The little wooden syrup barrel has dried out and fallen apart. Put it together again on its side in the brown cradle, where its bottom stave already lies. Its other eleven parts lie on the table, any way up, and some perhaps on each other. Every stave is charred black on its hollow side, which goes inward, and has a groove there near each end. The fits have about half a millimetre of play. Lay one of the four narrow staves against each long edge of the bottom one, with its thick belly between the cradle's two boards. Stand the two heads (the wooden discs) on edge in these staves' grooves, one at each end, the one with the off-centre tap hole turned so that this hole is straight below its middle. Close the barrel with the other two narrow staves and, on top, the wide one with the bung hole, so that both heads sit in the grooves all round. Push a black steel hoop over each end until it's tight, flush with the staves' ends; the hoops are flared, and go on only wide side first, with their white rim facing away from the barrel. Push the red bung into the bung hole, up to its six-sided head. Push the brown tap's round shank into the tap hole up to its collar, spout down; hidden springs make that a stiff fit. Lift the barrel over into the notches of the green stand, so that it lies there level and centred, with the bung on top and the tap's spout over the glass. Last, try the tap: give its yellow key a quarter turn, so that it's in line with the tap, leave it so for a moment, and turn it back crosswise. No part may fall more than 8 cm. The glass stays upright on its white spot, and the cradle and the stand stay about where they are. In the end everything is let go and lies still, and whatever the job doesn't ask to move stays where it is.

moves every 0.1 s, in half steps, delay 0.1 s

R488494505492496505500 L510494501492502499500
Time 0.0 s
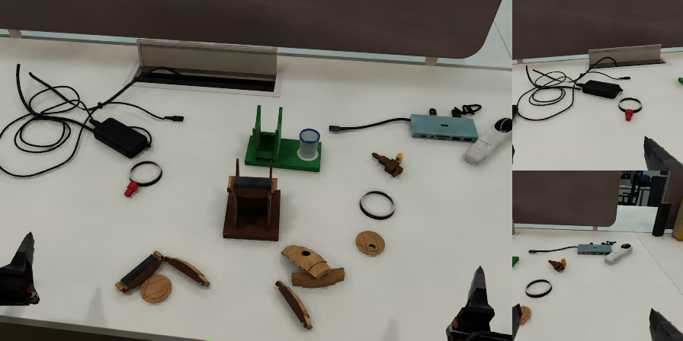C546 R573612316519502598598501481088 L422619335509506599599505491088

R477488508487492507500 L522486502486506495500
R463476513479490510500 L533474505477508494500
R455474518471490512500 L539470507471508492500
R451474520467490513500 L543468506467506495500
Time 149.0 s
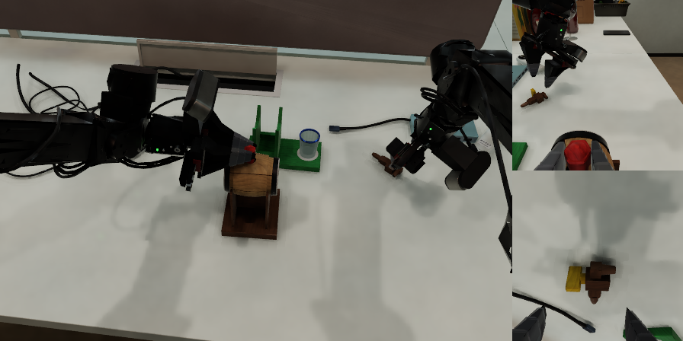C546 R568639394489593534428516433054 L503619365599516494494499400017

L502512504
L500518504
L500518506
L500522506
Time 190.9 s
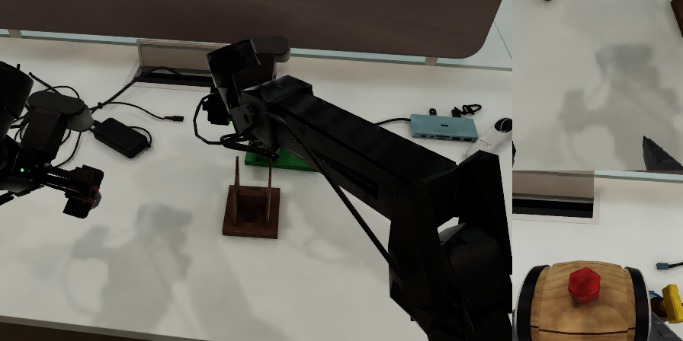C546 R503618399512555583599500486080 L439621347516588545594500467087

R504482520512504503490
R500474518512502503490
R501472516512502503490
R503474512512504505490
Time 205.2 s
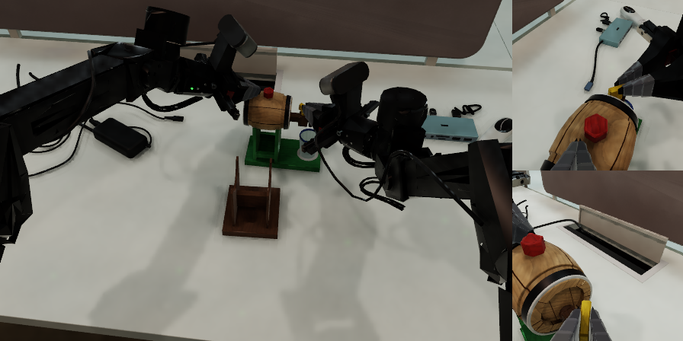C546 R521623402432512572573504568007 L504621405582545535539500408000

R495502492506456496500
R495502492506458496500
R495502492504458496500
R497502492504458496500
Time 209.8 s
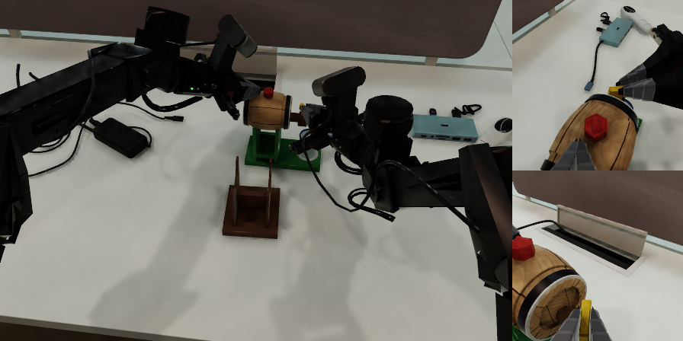C546 R521624403450513586587505550007 L504621405582545535539500408000

R498494498499544506500
R500496498497544506500
R500496498497542506500
R500496496499542506500
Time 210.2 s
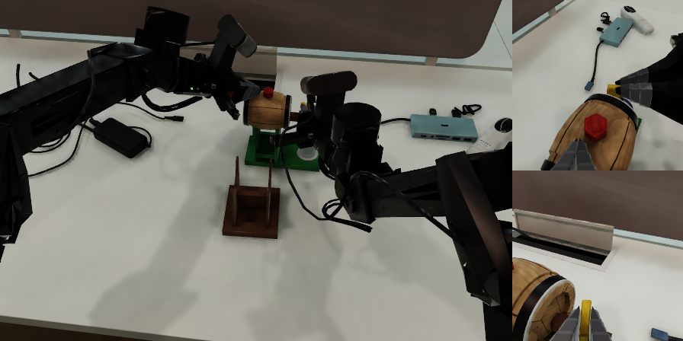C546 R520623404476514596597507524007 L504621405582545535540500408000

R500496496499542506500
R500496496499542506500
R500496498499534506500
R500498496500528504500
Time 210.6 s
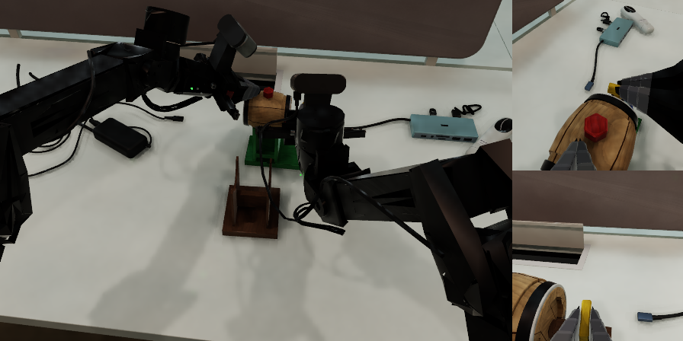C546 R520623404498516599600508500007 L504621405582545535540500408000

R500498496502516504500
R498496496502506504500
R498496498
hold
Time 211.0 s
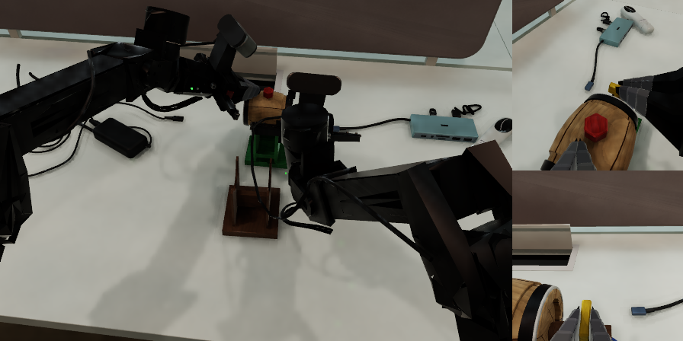C546 R520623404509516598599509489007 L504621405582545535540500408000

R498496498
R498496498
R498496498
R498496498
R498496498
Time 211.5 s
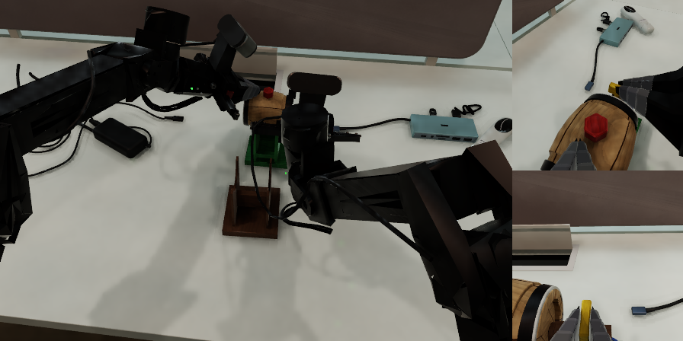C546 R520623404510516598599510489007 L504621405582545535540500408000

R498496498
hold
hold
hold
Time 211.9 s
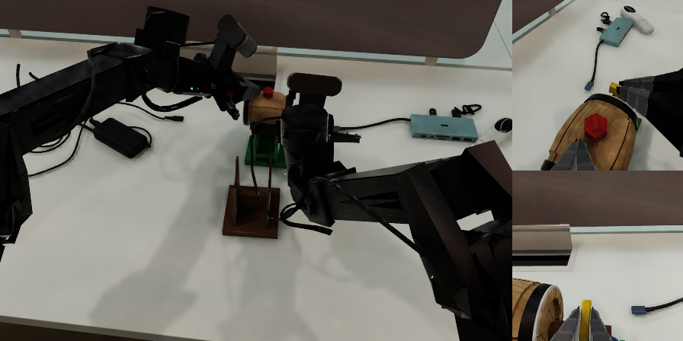C546 R520623404510516598599510489007 L504621405582545535540500408000

hold
R502498500
R504498500
R504498500500500500514
R504498502500500500507
R506500501
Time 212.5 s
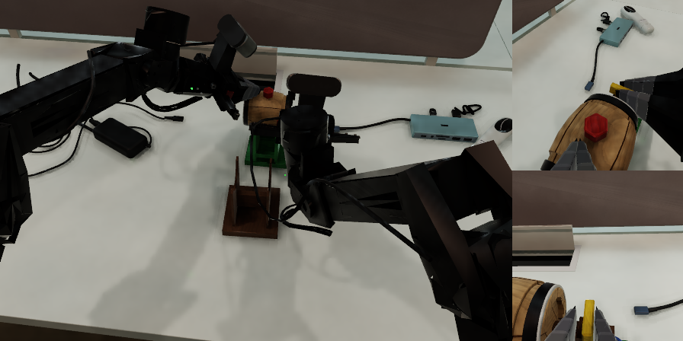C546 R519623404508515598599511490014 L504621405582545535540500408000

R512498501
R510500501
R510500501
R508500501
R506500500
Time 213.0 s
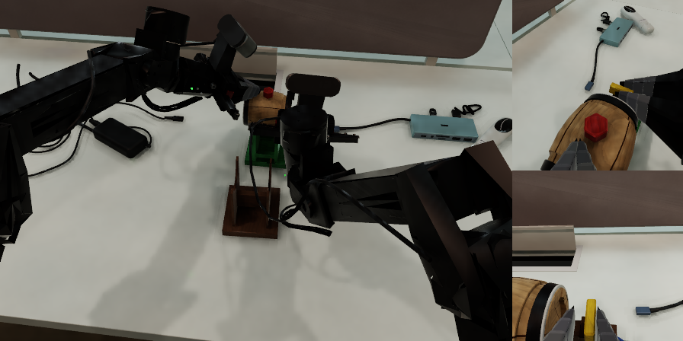C546 R519623404508515598599511490014 L504621405582545535540500408000

R506500500
R502498496
R499496490
R498492480
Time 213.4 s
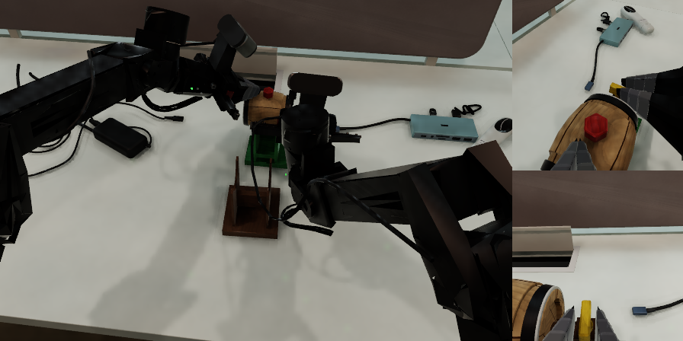C546 R520623404509515598599511489014 L504621405582545535540500408000

R498488472
R499478464496494498500
R504470457494488499500
R510462451488480495500 L500498500
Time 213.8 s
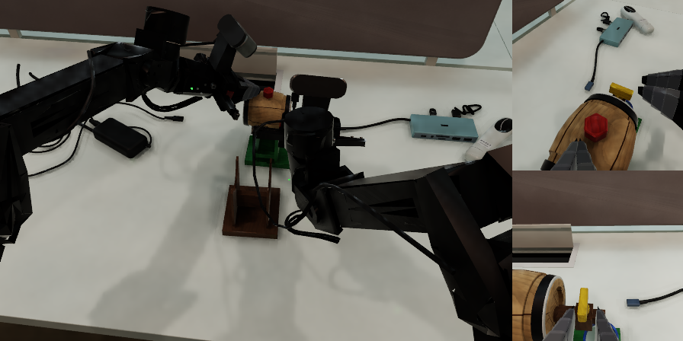C546 R521619397508517598599510490014 L504621405582545535540500408000

R516464447481474494500 L500490500
R522466446475472490500 L496478498
R522470446473472486500 L496466496
R511490463479482490500 L500466498504502496500
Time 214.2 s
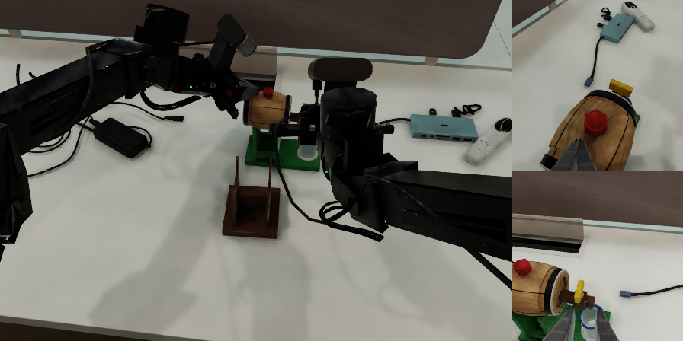C546 R525609387495527596600506504014 L503621404581548535541498409000

R507498469481484492500 L489448493505504494500
R509498467481484492500 L477430488509504493500
R508492477490488495500 L464420475511504491500
R499498492496494498500 L463416465513506489500
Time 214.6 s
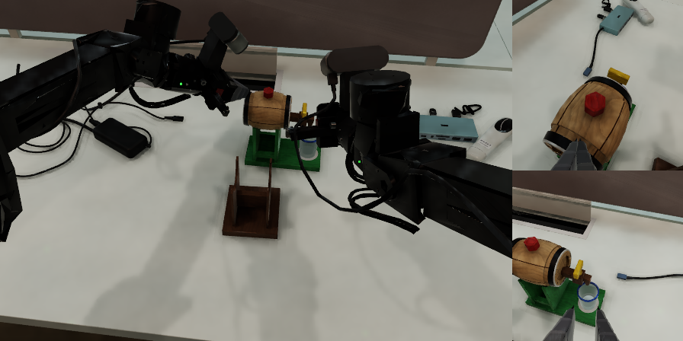C546 R529606380488537592599502512014 L498619402579551534542496410000

R494508499 L482430475515508489500
R494506500 L488440475515508489500
R494504500 L488448471513508489500
R494504500 L486442473515508489500
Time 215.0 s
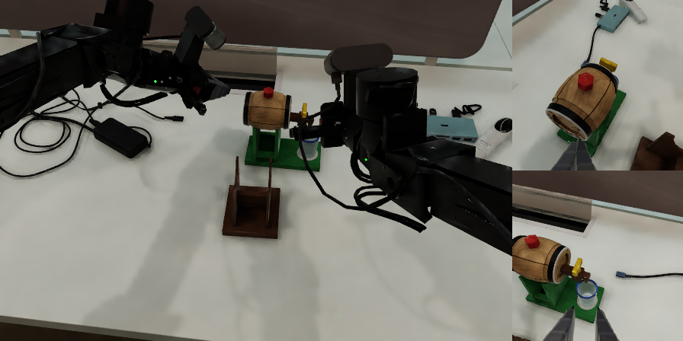C546 R529606380487538591599502513014 L491615395578552534543495410000

R496504500 L490440481517508489500
R496504502 L499448488515508489500
L503452490515508489500
L501452492515508489500
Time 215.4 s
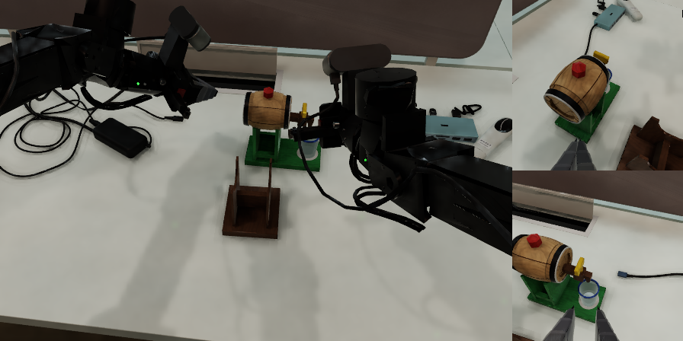C546 R528606380486539591599502514014 L487613391578552535543495410000

L501450492515508489500
L503450492515508489500
L503452492515508489500
L503452492515508489500
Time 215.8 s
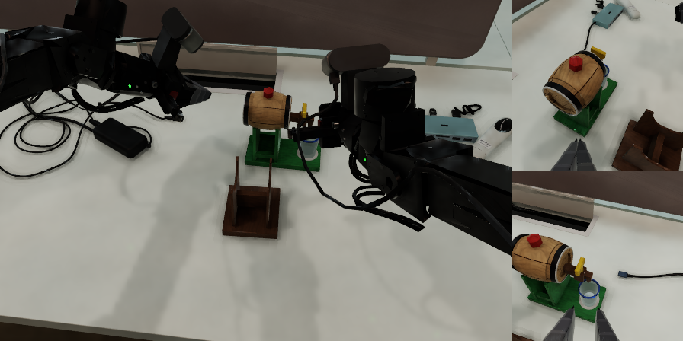C546 R528606380486539591599502514014 L485612390578552535543495410000

L506452496515508489500
L510452499515508489500
L512454501515508489500
L514456501515508489500
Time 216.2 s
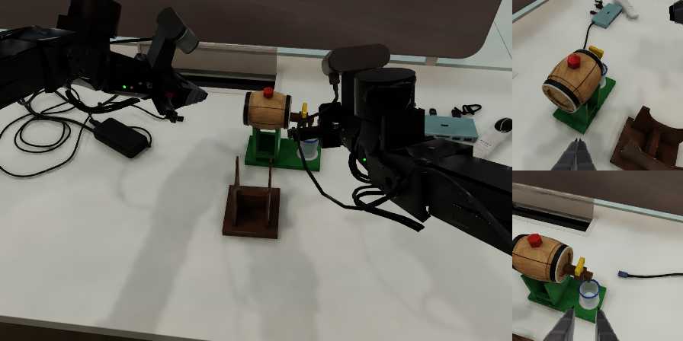C546 R528606380486539591599502514014 L483612388579551535543496410000

L514456501515508489500
L514456503515508489500
L510466501511506491500
L506480501506502496500
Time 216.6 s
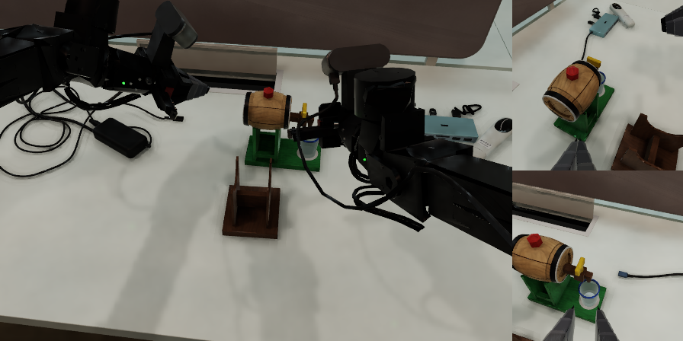C546 R528606380486539591599502514014 L485608389581547535540498409000

L502488502
L502494500
hold
hold
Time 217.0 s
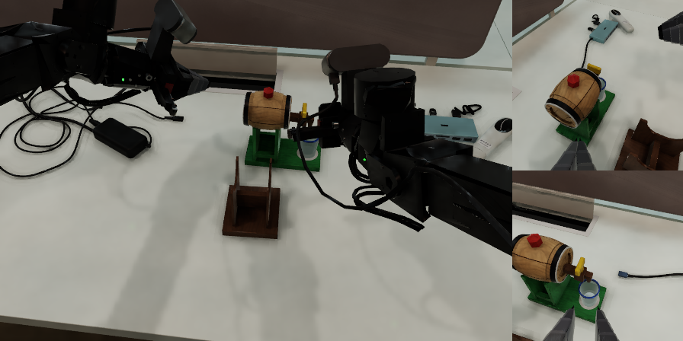C546 R528606380486539591599502514014 L485606389582545535540500408000

hold
hold
hold
hold
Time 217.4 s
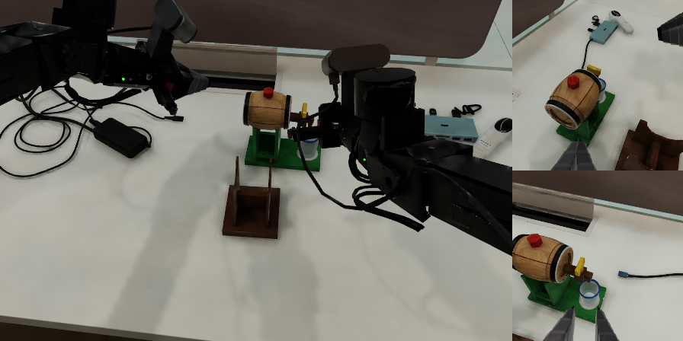C546 R528606380486539591599502514014 L485606389582545535540500408000

hold
hold
hold
hold
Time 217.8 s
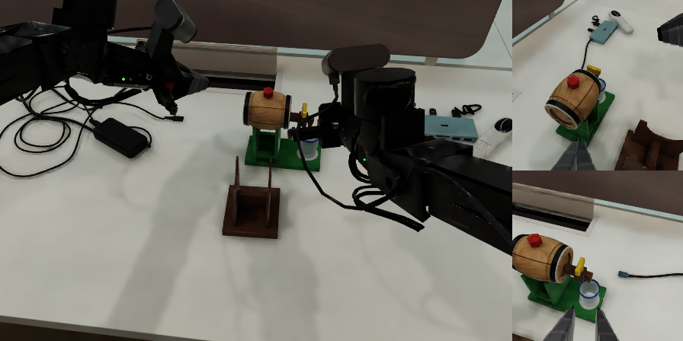C546 R528606380486539591599502514014 L485606389582545535540499408000

hold
hold
hold
hold
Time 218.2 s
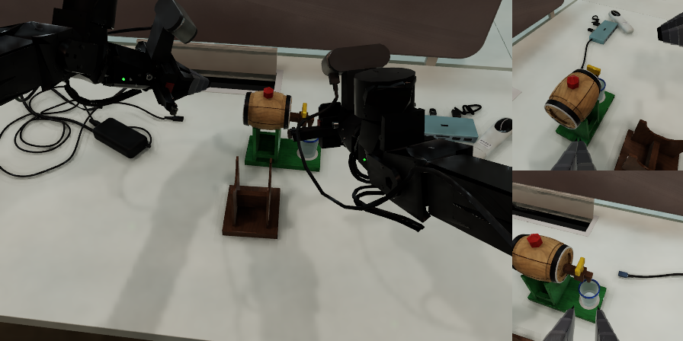C546 R528606380486539591599502514014 L485606389582545535540499408000

done
